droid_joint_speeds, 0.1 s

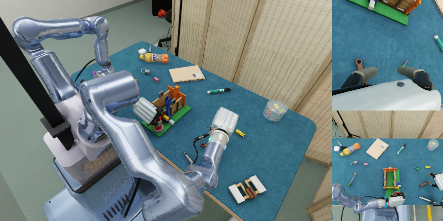R joints -11 -85 55 -83 -140 40 28, 376 -321 164, 29 49 -82, 89 19 42, 34, tips -6 68 134, -4 125 141, -12 86 85, -30 85 81, -49 91 78. L joints -86 -99 13 -96 73 58 83, 267 -93 95, 63 -17 -76, -25 -97 0, 36, tips -8 66 135, -6 125 143, 5 86 86, 23 87 81, 41 93 79. Camera -130 -521 780, 49 47 -73, 68 -73 0

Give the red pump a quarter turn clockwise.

[0.00, 0.00, 0.00, 0.00, 0.00, 0.00, 0.00, 0.61, 0.000, 0.000, 0.000, 0.000, 0.000, 0.000, 0.000, 0.000, 0.000, 0.000, 0.000, 0.000, 0.000, 0.000, 0.000, 0.00, 0.00, 0.00, 0.00, 0.00, 0.00, 0.00, 0.63, 0.000, 0.000, 0.000, 0.000, 0.000, 0.000, 0.000, 0.000, 0.000, 0.000, 0.000, 0.000, 0.000, 0.000, 0.000]
